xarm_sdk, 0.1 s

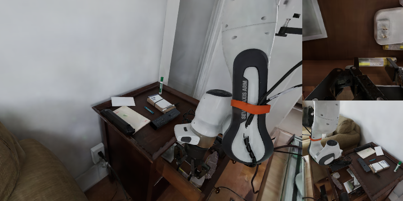R 324 109 205, 0 18 -98, -100 2 0, 49. Camera 217 459 732, 57 -63 -53, -71 -70 8
arm.set_servo_cartesian([324.2, 109.1, 205.5, -179.9, 10.1, -91.1])
arm.set_gripper_position(474)

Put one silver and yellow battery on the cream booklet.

arm.set_servo_cartesian([316.0, 99.3, 283.9, -180.4, 9.8, -92.0])
arm.set_gripper_position(89)
